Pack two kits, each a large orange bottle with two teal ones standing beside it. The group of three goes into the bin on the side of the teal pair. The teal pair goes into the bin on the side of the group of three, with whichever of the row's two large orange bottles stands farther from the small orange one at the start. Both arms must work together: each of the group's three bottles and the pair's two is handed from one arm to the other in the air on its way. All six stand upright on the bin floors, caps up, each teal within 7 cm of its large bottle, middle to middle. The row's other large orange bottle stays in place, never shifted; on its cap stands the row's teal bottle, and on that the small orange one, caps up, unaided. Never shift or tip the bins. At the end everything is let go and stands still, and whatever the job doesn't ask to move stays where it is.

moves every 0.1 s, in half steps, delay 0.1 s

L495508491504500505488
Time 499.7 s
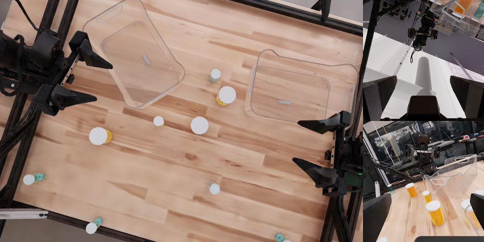C586 R559628254406500534532531589080 L461630281596499471527540588080

L489516482507498510488
L478534467517494522492
L468548455523494531500
L460558441529492535500
L456566432532492541500
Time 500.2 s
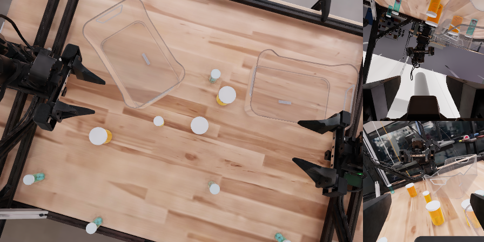C586 R559628254406500534532531589080 L455638273595519474519531593068

L452564426534490540500
L452568426535492542500
L460568439526494534500
L470574452525496528500
L484558471513498517500
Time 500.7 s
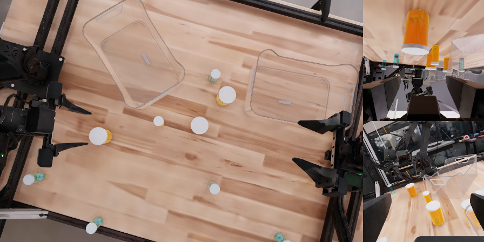C586 R559628254406500534532531589080 L444654258583555492506507600068

L492540486507498509500
L497520497
L499506498
hold
hold
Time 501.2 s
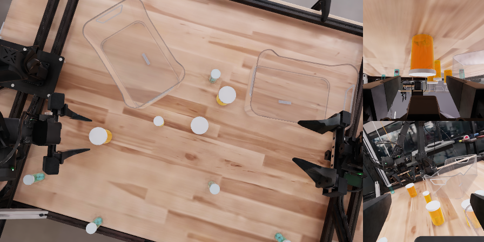C586 R559628254406500534532531589080 L442661255580560496504502600068

hold
L504512499
L510524497
L518542497
L522552496
L522552498
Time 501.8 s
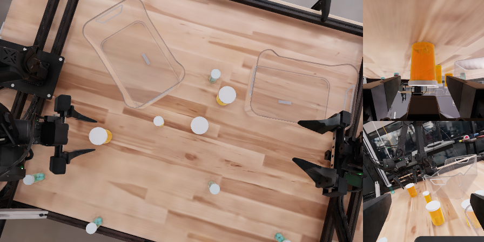C586 R559628254406500534532531589080 L444667255580560496504502600068

L522546496
L516530498499500498500
L510518499
L504510501
hold
